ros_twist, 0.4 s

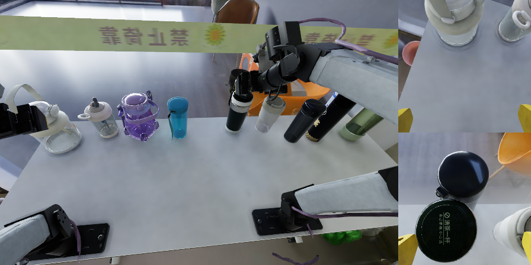R 364 -259 225, 68 -2 -73, 1 -100 3, 94. L 185 378 236, 46 17 -87, 35 -94 0, 93. Camera -95 -5 542, 64 -10 -76, -10 -99 5

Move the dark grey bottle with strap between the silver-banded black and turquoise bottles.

right_twist: {linear: {x: 0.011, y: 0.001, z: -0.001}, angular: {x: 0.01, y: -0.02, z: -0.01}}
right_gripper: {position: 0.094}
left_twist: {linear: {x: 0.000, y: 0.000, z: 0.000}, angular: {x: 0.00, y: 0.00, z: 0.00}}
left_gripper: {position: 0.094}
